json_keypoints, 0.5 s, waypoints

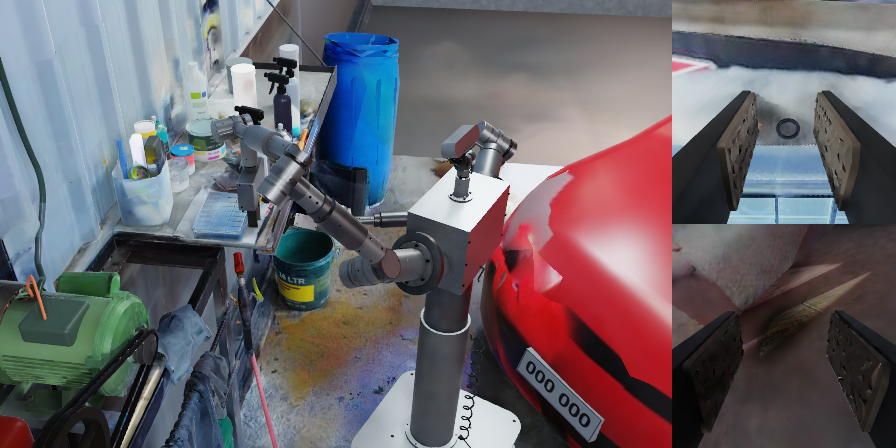R 667 79 -171, 60 69 40, -79 41 46, 44. L 494 332 12, 0 0 -100, -46 89 0, 29. Base. Camera -542 1515 1062, 45 -69 -56, -84 -54 0
{"right": {"points": [594.8, -4.4, -219.5, 691.7, 65.5, -185.8, 641.7, 91.8, -156.6]}, "left": {"points": [493.1, 332.5, 132.0, 482.4, 354.1, 11.9, 504.9, 310.6, 12.1]}, "base": [0.0, 0.0, 0.000]}

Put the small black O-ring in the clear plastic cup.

{"right": {"points": [594.8, -4.4, -219.5, 691.9, 65.4, -185.8, 641.5, 91.9, -156.4]}, "left": {"points": [494.8, 334.2, 131.2, 489.4, 344.0, 11.1, 500.2, 323.1, 11.2]}, "base": [0.0, 0.0, 0.001]}
